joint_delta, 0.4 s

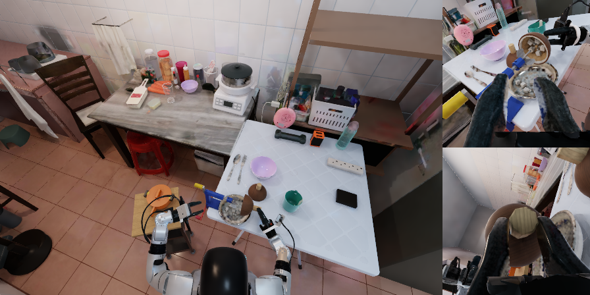R joints -4 -17 -12 14 84 37 35, 334 -148 115, 85 47 22, 30 -11 -95, 25. L joints -14 40 10 -9 -20 12 -69, 304 111 192, 44 -88 -20, -87 -36 -32, 25. Camera -66 -7 1034, 65 4 -76, 4 -100 -2

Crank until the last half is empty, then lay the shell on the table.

R507515503484496487487475 L490523486516590420522521
